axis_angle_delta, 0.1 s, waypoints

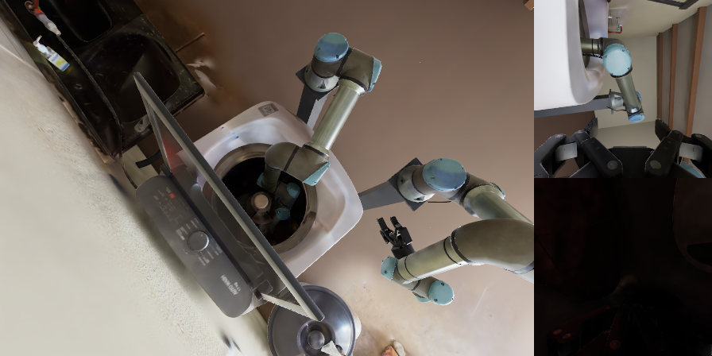R 354 -113 27, -40 -56 -72, 84 -54 -5, 0. L 213 319 666, -21 -98 5, -11 7 99, 88. Camera 607 87 1806, -11 -14 -98, -79 61 0

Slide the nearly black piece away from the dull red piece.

right position: 0.4 -1.7 -0.1; rotation: -0.01 0.29 0.96 6.0
left position: 0.0 0.0 0.0; rotation: -0.17 -0.99 -0.01 0.2
